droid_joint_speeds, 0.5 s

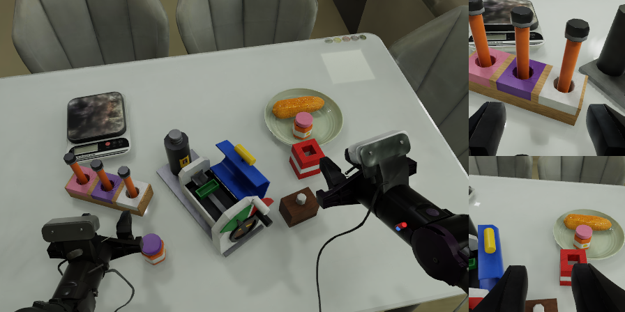R joints 9 62 -37 7 5 -6, 329 -215 239, 88 21 -44, 23 -97 -1, 30. L joints -25 97 -23 -16 -48 1, 364 190 93, 91 -14 -39, -13 -99 5, 57. Camera 13 7 743, 57 -9 -82, -16 -99 0

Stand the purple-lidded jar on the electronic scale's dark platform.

[0.00, 0.00, 0.00, 0.00, 0.00, 0.00, 0.68, -0.28, -0.19, 0.05, 0.15, 0.51, 0.17, 0.39]
